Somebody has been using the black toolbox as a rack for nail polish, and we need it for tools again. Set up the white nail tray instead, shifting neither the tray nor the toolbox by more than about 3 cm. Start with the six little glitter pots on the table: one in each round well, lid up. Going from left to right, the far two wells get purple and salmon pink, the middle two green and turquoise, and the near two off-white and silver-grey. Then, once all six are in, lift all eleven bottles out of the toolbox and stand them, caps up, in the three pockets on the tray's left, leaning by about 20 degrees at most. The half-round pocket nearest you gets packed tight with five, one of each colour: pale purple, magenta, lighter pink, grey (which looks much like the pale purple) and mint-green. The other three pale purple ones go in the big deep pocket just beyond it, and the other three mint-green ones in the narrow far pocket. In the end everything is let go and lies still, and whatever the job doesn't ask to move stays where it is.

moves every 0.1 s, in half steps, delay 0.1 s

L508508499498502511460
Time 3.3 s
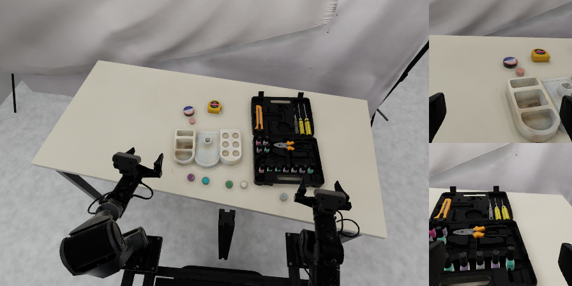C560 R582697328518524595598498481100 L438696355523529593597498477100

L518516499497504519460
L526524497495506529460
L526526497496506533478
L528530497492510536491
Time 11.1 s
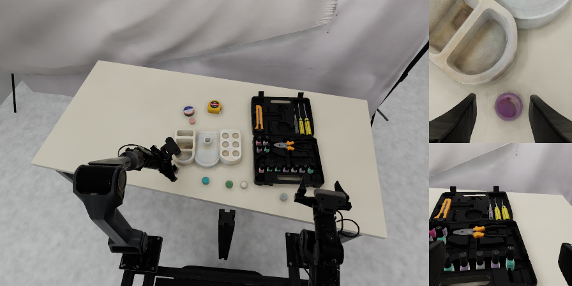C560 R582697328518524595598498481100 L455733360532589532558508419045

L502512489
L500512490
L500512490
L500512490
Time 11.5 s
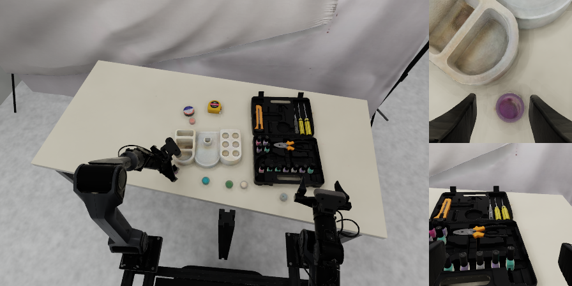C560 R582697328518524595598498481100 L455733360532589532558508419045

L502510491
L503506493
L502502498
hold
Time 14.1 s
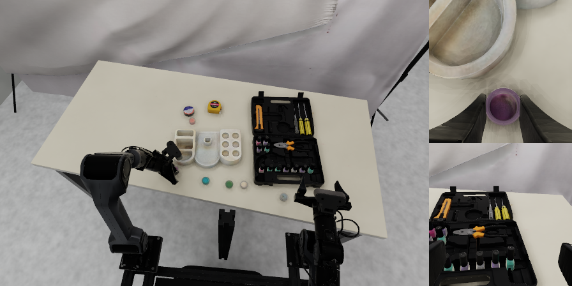C560 R582697328518524595598498481100 L455741358533592524558500419027

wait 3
L500472500
L502446502498498500500
L514414510498496502500
L526396520499494504500
L542406527497492507500
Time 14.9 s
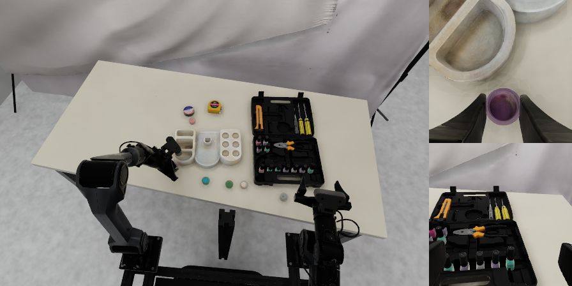C560 R582697328518524595598498481100 L457730360532592523559500419027

L549424532495492507500
L556448539495492505500
L561462542497492505500
L567480547497492505500
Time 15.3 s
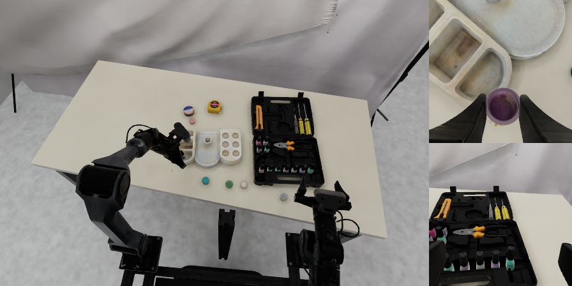C560 R582697328518524595598498481100 L466720366529593521562499422027

L569492546497490505500
L570496550497490507500
L570498550497490507500
L570500550497492505500
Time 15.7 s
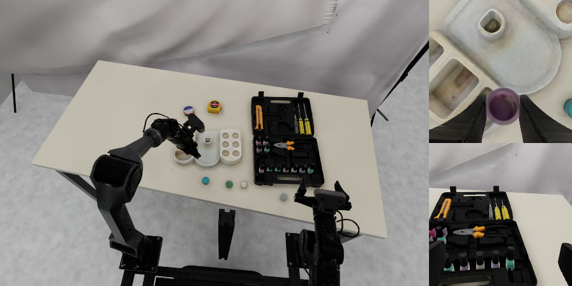C560 R582697328518524595598498481100 L477719374524595520565499424027

L570500550497492505500
L570500550497492505500
L572498550497492505500
L572500550497492505500
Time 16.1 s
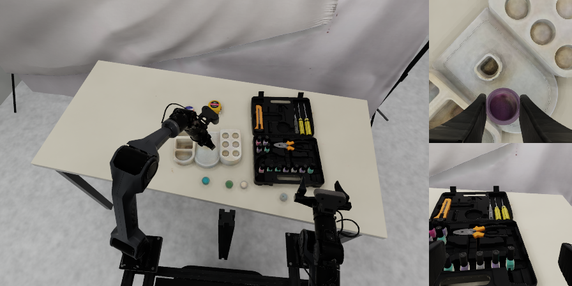C560 R582697328518524595598498481100 L489720383521596519568499427027

L570500548497494505500
L547500532
L542502527500496502500
L540502527500496502500
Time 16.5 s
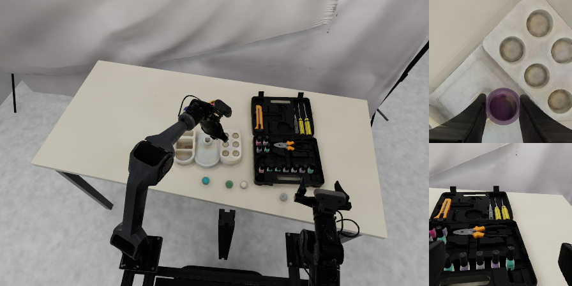C560 R582697328518524595598498481100 L498721389518597517570499429027

L542502529
L532500521
L523504516500498502500
L519508515
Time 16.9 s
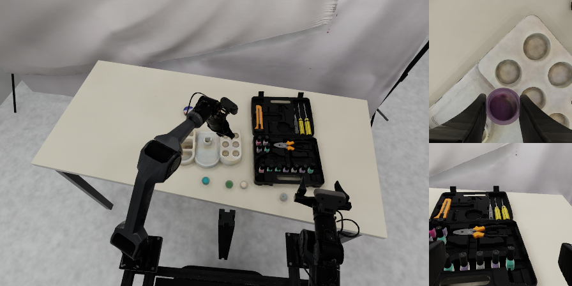C560 R582697328518524595598498481100 L503723393517597516571499430027

L517510513
L516508511
L516506509
L516504511
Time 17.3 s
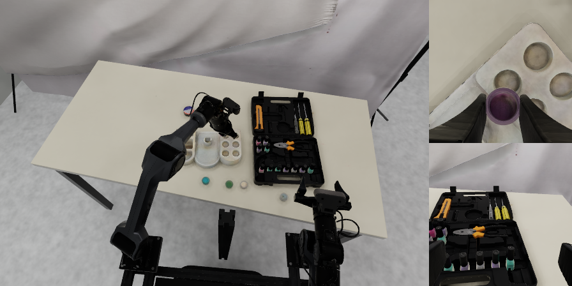C560 R582697328518524595598498481100 L505725394516598515572499430027

L516504511504498499500
L514502510
L509498506
L507494505
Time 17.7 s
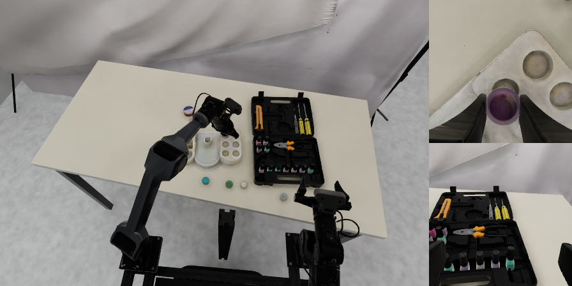C560 R582697328518524595598498481100 L506727395516598516572499431027

L505492503
L505492503
L505494503
L505494503
L505494503
L503494504
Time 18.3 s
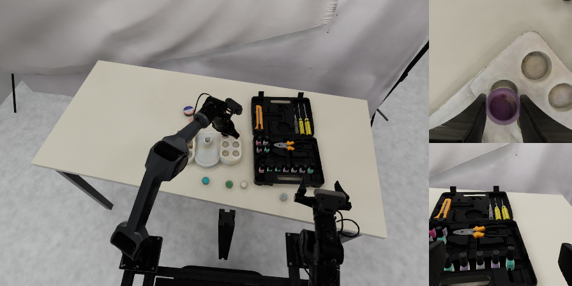C560 R582697328518524595598498481100 L507727395516597516572500431027

L503494504
L501494504
L500496502
L500496502
L500496502
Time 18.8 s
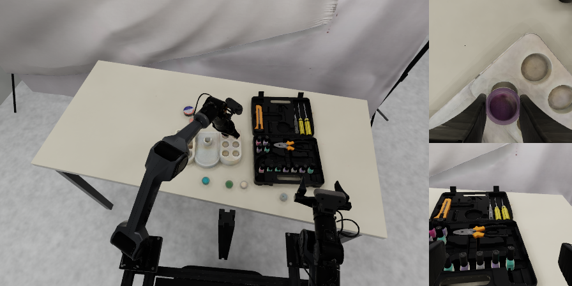C560 R582697328518524595598498481100 L507727395516597517572500431027

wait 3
L500504498498500500500
L502510498
L501516496496500503500
L500520498
L500524500
L500530498494500503500
